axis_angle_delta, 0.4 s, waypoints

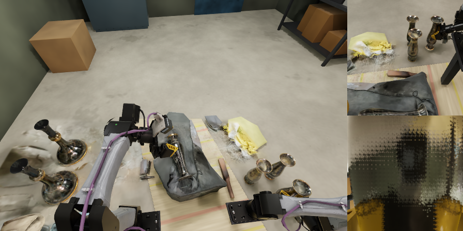R 77 -546 165, 88 -10 -47, 13 99 3, 65. L 241 63 586, 6 -90 -43, -100 -8 3, 92. Camera -86 77 1118, 64 -4 -77, -10 -99 -3

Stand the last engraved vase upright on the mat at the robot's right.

right position: -0.5 0.0 -2.3; rotation: 0.69 0.50 -0.53 1.4; gripper: 2.4
left gripper: 9.3
